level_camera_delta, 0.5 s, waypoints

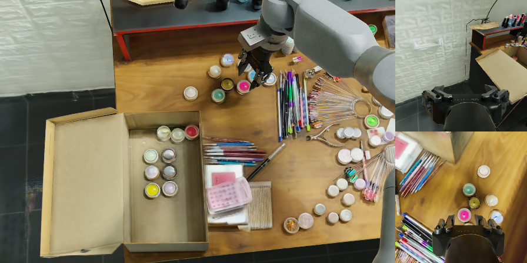R 127 1157 535, -20 97 -13, -52 0 85, 49. L -561 935 101, 23 59 78, 96 1 -29, 102. Camera 1201, 0 95 32, 100 0 0

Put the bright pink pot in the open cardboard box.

R500527500500500500501
